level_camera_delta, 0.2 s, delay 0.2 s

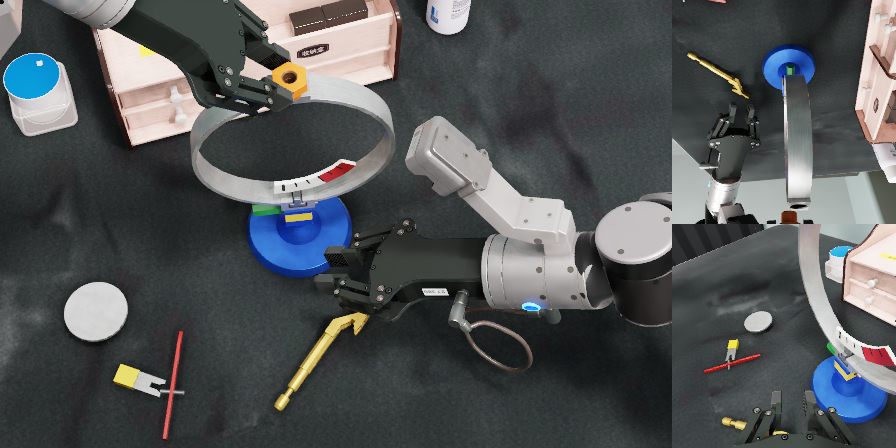R -2 777 348, -88 43 18, 29 19 94, 22. L -44 596 416, 66 75 5, -9 0 100, 26. Camera 860, 0 89 45, 100 0 0

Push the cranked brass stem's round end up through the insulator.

R498505495512473479499 L500500500500500500474
